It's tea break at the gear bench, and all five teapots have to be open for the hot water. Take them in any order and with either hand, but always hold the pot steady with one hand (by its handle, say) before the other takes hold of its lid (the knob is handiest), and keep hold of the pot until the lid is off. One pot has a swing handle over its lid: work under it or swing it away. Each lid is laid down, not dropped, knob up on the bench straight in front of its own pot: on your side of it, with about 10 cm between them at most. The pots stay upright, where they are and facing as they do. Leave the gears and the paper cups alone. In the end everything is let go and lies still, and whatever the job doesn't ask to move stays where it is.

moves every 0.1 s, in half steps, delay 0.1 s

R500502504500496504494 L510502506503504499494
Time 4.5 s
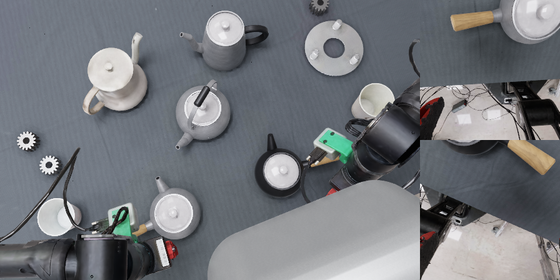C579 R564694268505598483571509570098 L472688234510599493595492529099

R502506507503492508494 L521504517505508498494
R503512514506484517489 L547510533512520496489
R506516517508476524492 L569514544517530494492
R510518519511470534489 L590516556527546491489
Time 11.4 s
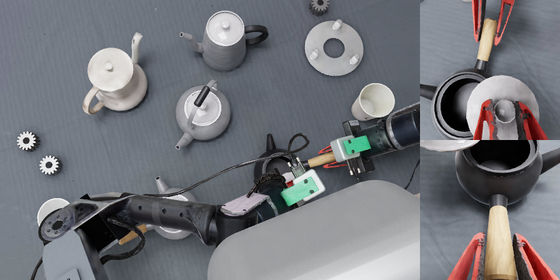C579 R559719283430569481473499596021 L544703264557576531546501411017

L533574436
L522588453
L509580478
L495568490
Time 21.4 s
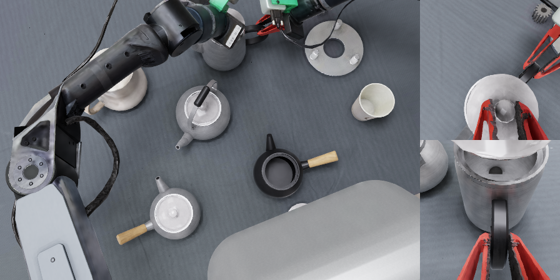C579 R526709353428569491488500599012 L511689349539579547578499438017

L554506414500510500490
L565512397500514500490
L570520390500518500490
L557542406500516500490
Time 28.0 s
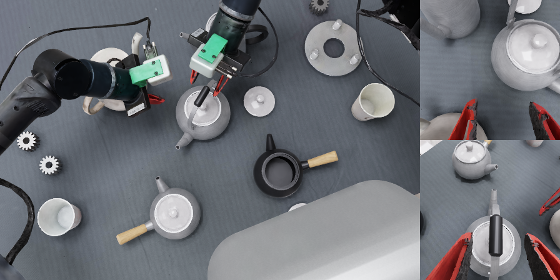C579 R497688312462570439414498551040 L476700316554583515526500404040

R494538487
R497526492
R499514497500502500495
R498508499500502500494
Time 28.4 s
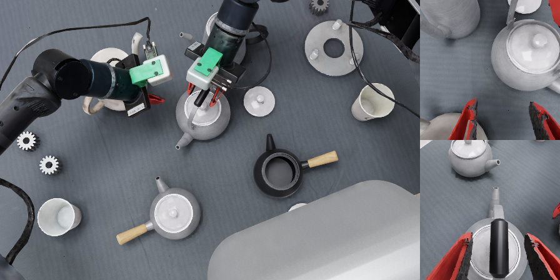C579 R495694309463570439414499552039 L476700316554583514526500404040

R500506500500500500462
R502506501500500500465
R502506501500500500479
R502506501500502500487
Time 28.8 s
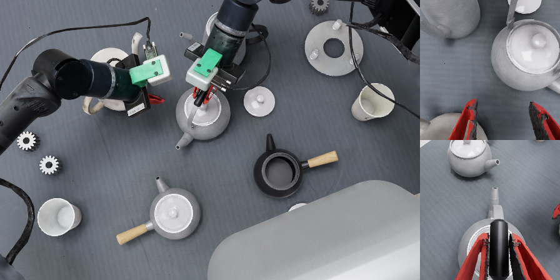C579 R495694309462570439414499552014 L476700316554583514526500404040

R502506501498502499487
R502504501500500500487
R500504500
R502504501
R502504501
R502504501
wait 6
R505504498505500504490
R508504495506500511490
R517506489516502525490 L512498496
R528508487524502537490 L524498492
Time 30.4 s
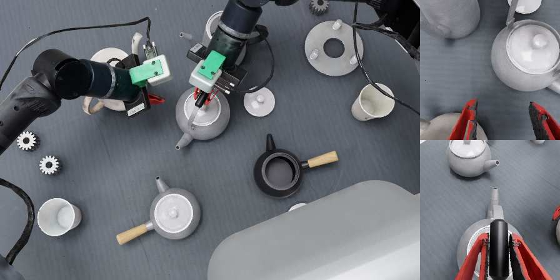C579 R495694308458569441415492551014 L476700316554583514527499404040

R542516484532502551490 L555498480
R556522483535502559490 L579498472
R560530484537504561490 L589506470
R560532484534504558490 L583512474
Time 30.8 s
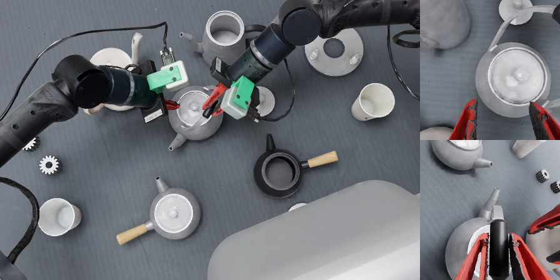C579 R499697304433560456426448542014 L485700312553583515528499404040

R549530489525506546490 L557524485
R541528494518506537490 L541532494
R529520496510504523490 L523528500
R522514500504504512490 L515520501
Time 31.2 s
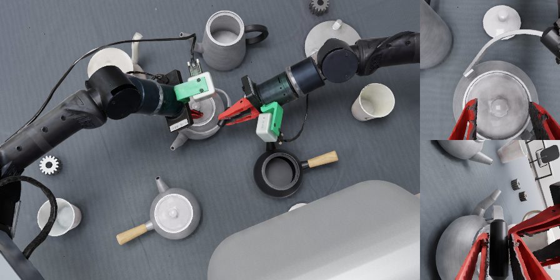C579 R505702301415541467449419529014 L495704309554583514526499403040

R515506499 L507508503
R512502502 L505504504
R510500502 L503500503
R510500502 L503500503
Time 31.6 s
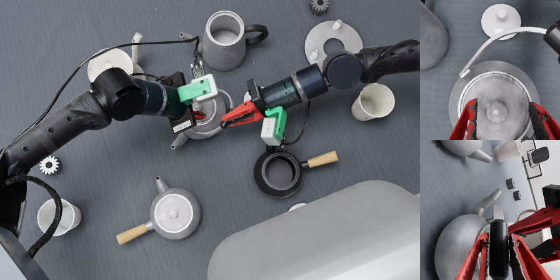C579 R506703301413538469454415527014 L496706309554583514526499403040

R510500502 L503500503
R510500502 L504500501
R508500501
R506500502
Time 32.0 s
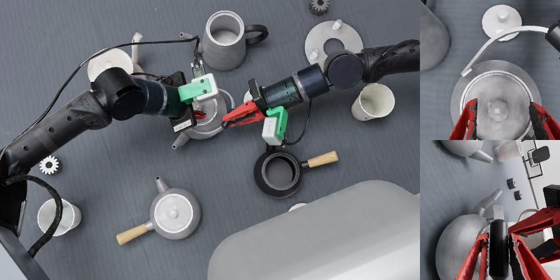C579 R507703301413538469453416528014 L496706310554583514526499403040

hold
hold
hold
hold
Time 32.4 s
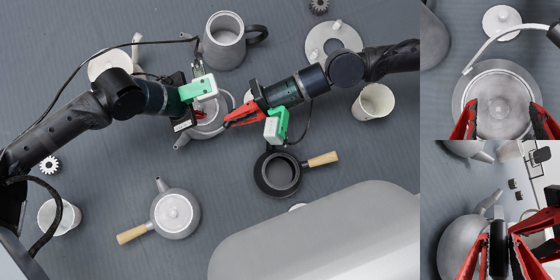C579 R508703301413539469453417528014 L496706310554583514526499404040

L501508503
L502516505
L503516503499502502494
L501512503499502502494
L501506503500500500462
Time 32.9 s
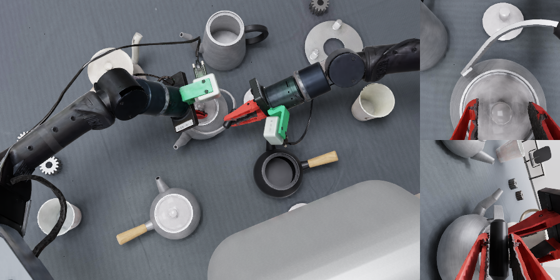C579 R508703301413539468453417528014 L497708310554583514526499404037

L497504501500500500465
L498502499500500500479
L496500499499500502485
L496488499499500502485
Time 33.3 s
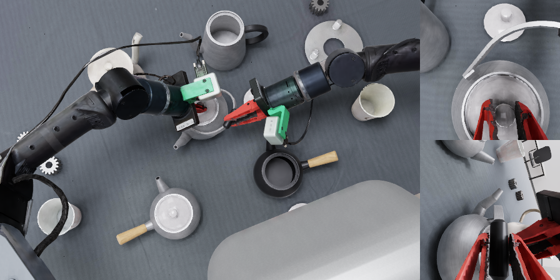C579 R508703301413539468452417528014 L497709311554583514526500404017

L496478499499500502485
L496470499
L498464499
L496476500
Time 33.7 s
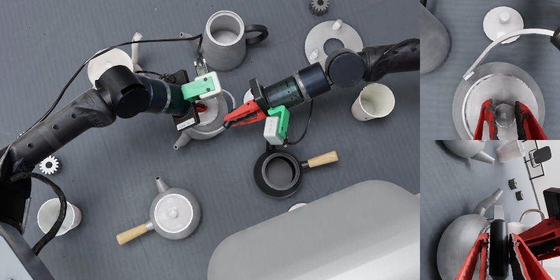C579 R508703301413539468452417528014 L498707311554583514526499404016

L493488502
L493496502
L496496500
L494496500
L496496500
L496496500
